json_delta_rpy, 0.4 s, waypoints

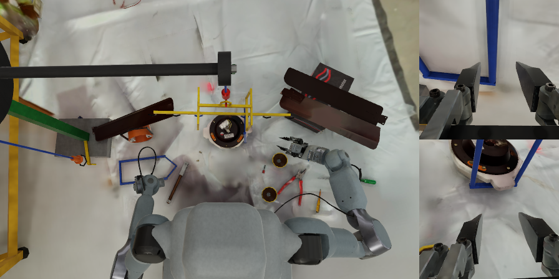R 388 -264 163, 39 70 -60, 92 -24 32, 40. L 180 490 54, 6 48 -87, -98 -13 -13, 37. Camera 127 -7 1591, 19 7 -98, 1 -100 -6

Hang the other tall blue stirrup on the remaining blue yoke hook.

{"right": {"position": {"x": -9.6, "y": -40.1, "z": 10.0}, "rotation": {"roll": -5.8, "pitch": -8.1, "yaw": -4.8}}, "left": {"position": {"x": -0.2, "y": 0.1, "z": 0.0}}}
